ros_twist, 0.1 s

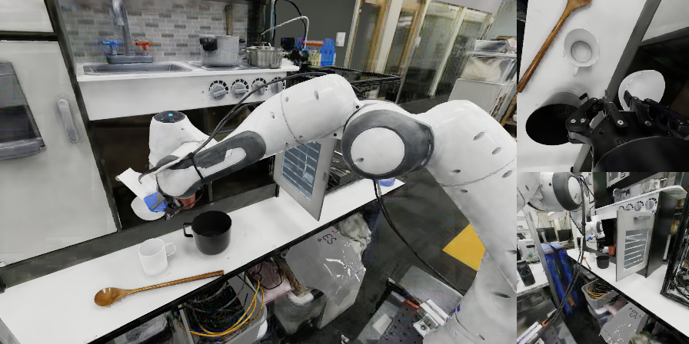R 752 340 38, 28 7 -96, 93 22 29, 39. Camera 100 539 540, 65 -59 -49, -66 -75 4

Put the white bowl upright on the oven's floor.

twist: {linear: {x: 0.000, y: 0.000, z: 0.000}, angular: {x: 0.00, y: 0.00, z: 0.00}}
gripper: {position: 0.000}
